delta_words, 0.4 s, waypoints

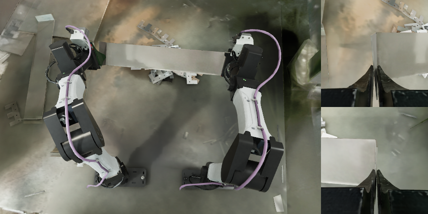R 266 741 419, 4 59 81, 100 3 -7, 2. L -233 761 471, 35 44 83, 92 -31 -22, 6. Camera 890, 1 95 31, 100 -1 0

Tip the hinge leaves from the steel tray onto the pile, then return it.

R left 7 down 18 near 62 tipnear 15 ccw 2 tipleft 1 close 2 L left 6 down 19 near 83 tipnear 14 ccw 2 tipright 1 close 6
